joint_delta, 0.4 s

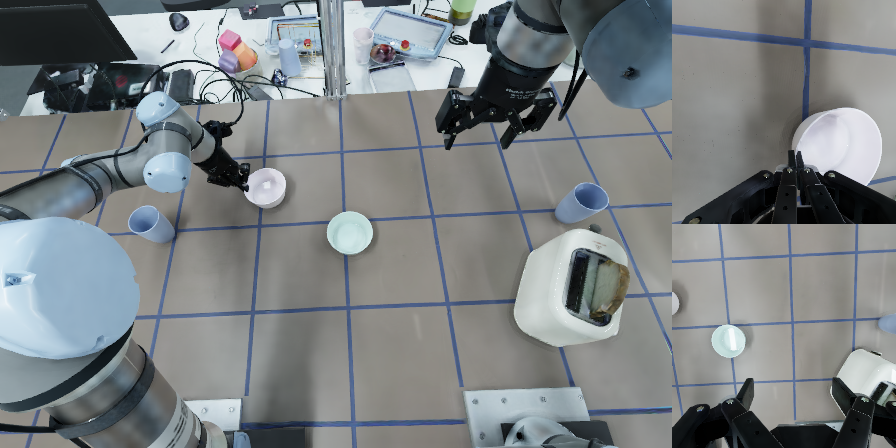R joints 91 -89 84 -87 -90 4, 502 -224 374, 0 2 -100, -4 -100 -2, 87. L joints -81 -121 -95 -56 75 10, 648 272 55, -1 -26 -97, 1 -97 26, 3. Camera 180 -6 799, 42 3 -91, -4 -100 -5

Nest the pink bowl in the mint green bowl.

L482560507442499482497
